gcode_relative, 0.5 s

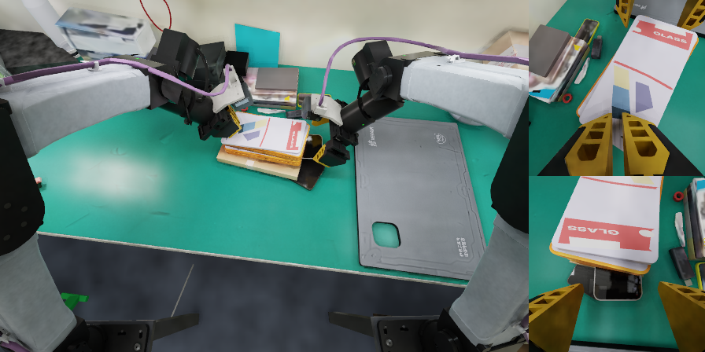R 406 -130 63, 2 58 -81, 100 -7 -2, 93. L 433 58 86, 16 -64 -75, -97 -26 1, 8. Camera 71 -1 568, 43 -1 -90, -1 -100 0

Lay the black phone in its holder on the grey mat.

T1 G91 G1 X-2.1 Y3.6 Z-4.8
T2 G91 G1 X-2.3 Y7.8 Z-9.7 A-0.3 B0.1 C0.1 S6.8
